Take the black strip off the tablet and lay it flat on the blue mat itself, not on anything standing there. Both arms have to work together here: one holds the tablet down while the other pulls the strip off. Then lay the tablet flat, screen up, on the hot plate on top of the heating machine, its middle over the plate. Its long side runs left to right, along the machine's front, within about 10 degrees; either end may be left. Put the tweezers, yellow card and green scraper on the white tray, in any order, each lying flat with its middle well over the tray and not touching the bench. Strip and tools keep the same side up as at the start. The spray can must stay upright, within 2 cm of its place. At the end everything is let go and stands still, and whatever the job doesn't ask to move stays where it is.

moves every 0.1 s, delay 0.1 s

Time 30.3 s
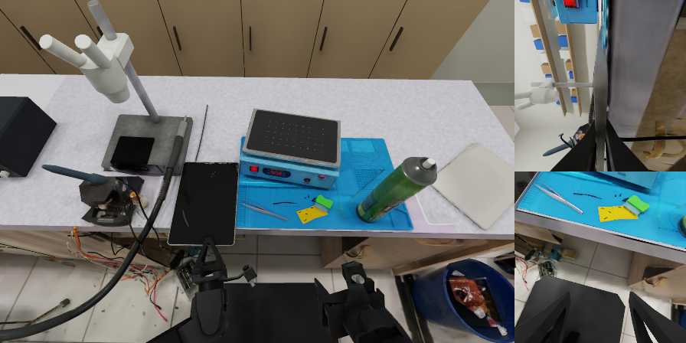C560 R537633263483571568597499525059e603585183 L469646286484500599501600500008e418602216

L498502503500499501493
L499502503
L499502503
L497500492
L496498480
L496495462
L496493451
L496473464
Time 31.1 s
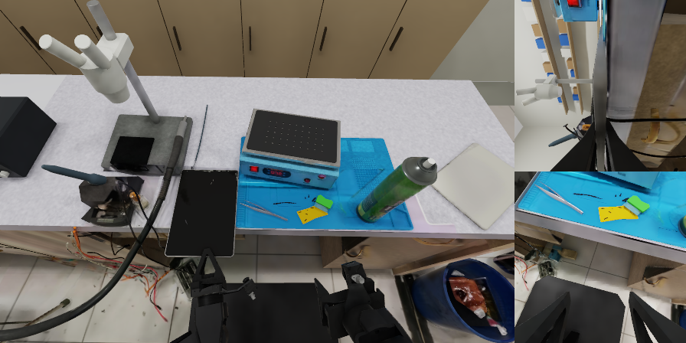C560 R537633263483571568597499525059e603585183 L468646273482501598499600499008e416600209

L497453485e478481467
L498436501503501498493e477480471
L498428506505499495493
L500426507505500495493
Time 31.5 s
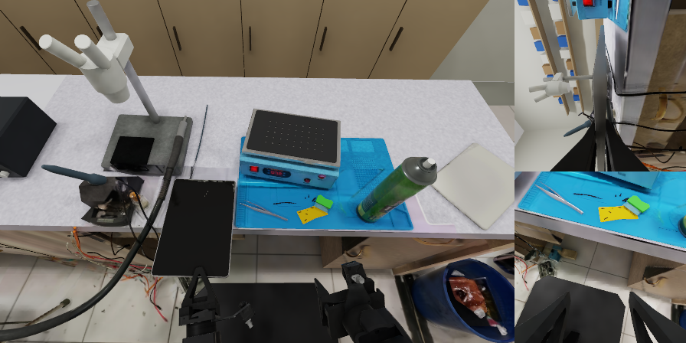C560 R537633263483571568597499525059e603585183 L468631267483505598497600494008e410594198

L498426509505500496493
L502437518505507495493
L506448527505514495493e476488515
L506470540505520497493e472490534
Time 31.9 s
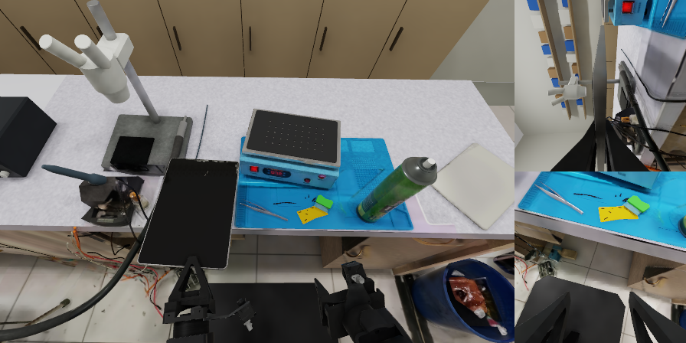C560 R537633263483571568597499525059e603585183 L470612272493506600498600494008e402589199

L507482548506524496493
L507490552506525499493
L508496548505525500493
L510499545504526500493
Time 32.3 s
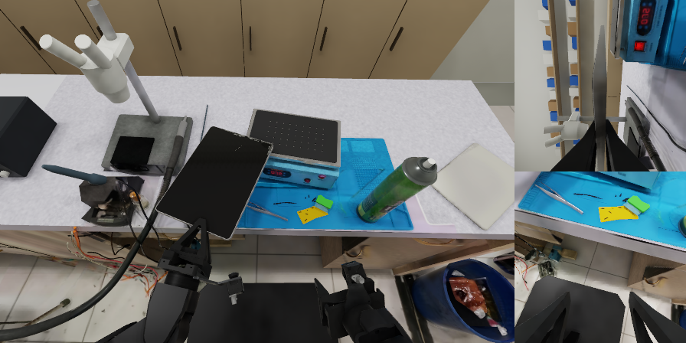C560 R537633263483571568597499525059e603585183 L474610290529502596503600497008e393585215

L508499546504526501493
L506497548505525501493
L505495549505524501493
L506495549504524501493
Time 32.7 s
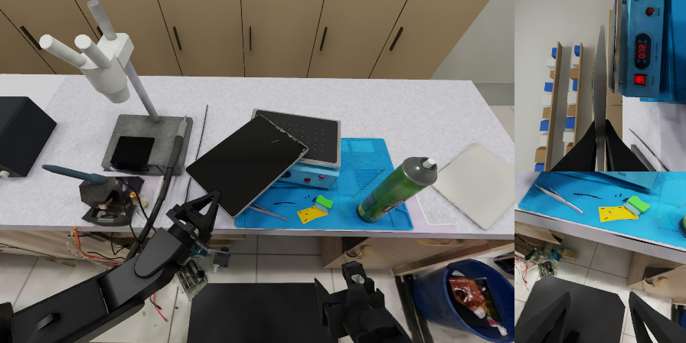C560 R537633263483571568597499525059e603585183 L480612305564500577503600498008e389581234

L505494549504524501493
L505492551504524501493
L506492553504523500493
L510489554503523499493
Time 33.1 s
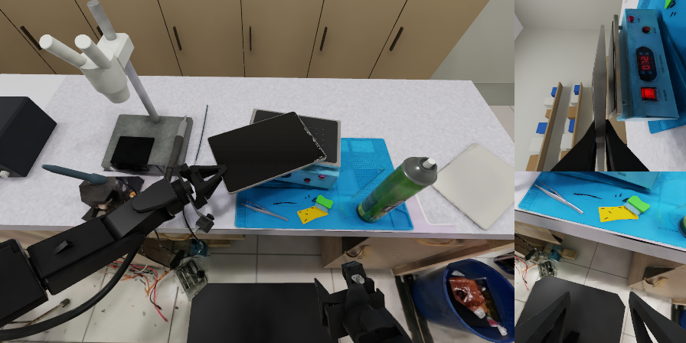C560 R537633263483571568597499525059e603585183 L483612321588500547501600498008e392577253

L511488554502523499493
L509491556503522500493
L508494558503521500493
L506505549501515500493
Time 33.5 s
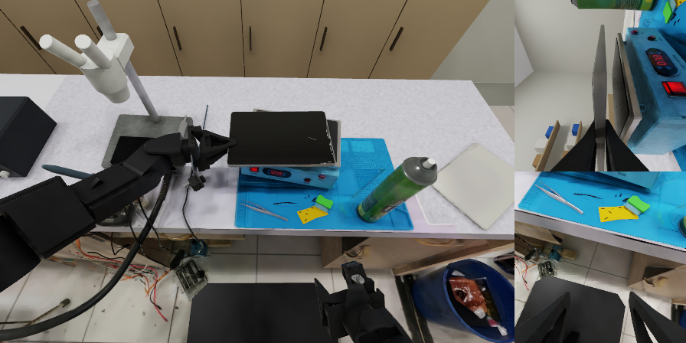C560 R537633263483571568597499525059e603585183 L488610337600498509502600499008e405576273

L504513542501510501493
L498518527500504501493
L497515522499499500493
L495506514
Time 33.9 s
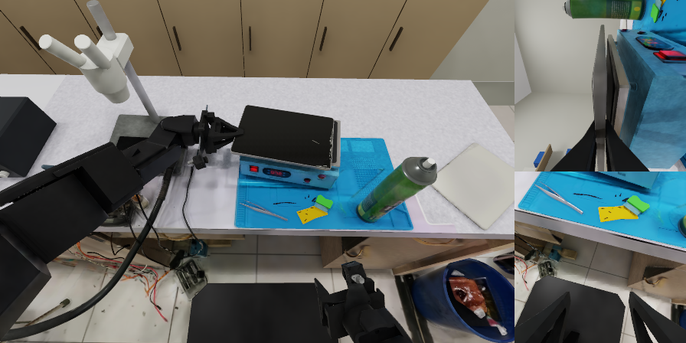C560 R537633263483571568597499525059e603585183 L490618345600499496501600499008e420576285

L497501514501497499493
L497499509
L496499507
L496499506
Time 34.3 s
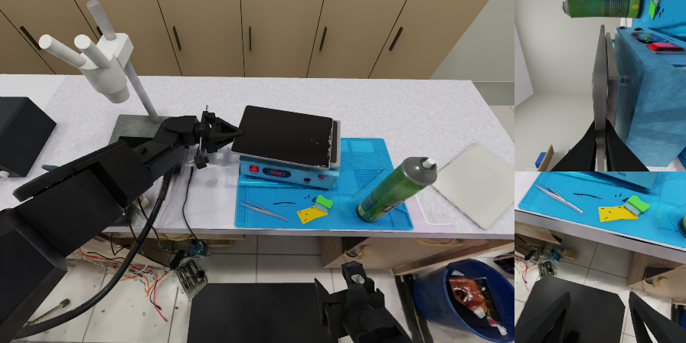C560 R537633263483571568597499525059e603585183 L490618347600498497502600500008e424577287

L496499506
L496499506
L496499505
L496499505
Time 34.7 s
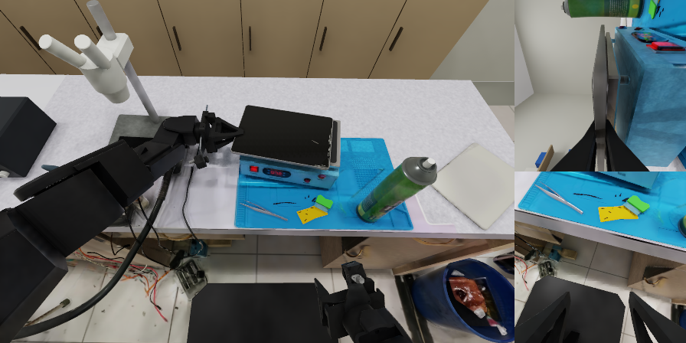C560 R537633263483571568597499525059e603585183 L490618347600498497502600500008e425577287

L497498504
L497498503
L498499502
L499498501
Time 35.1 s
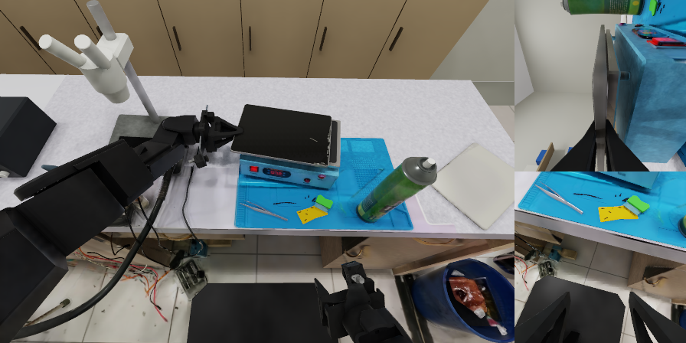C560 R537633263483571568597499525059e603585183 L490618348600498498502600500008e425576287

hold
hold
hold
hold
L501499500500500500517
